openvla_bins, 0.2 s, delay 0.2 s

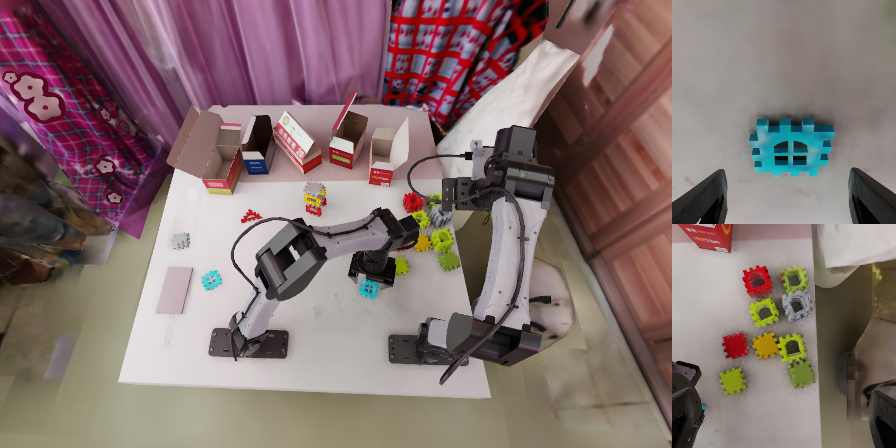R 288 -56 766, 1 3 100, 100 2 -1, 98. L 91 157 941, -6 64 76, 97 22 -11, 69. Camera 944, 0 -47 -88

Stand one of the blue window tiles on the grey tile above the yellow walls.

128 128 128 128 128 128 255 128 130 131 128 128 128 181
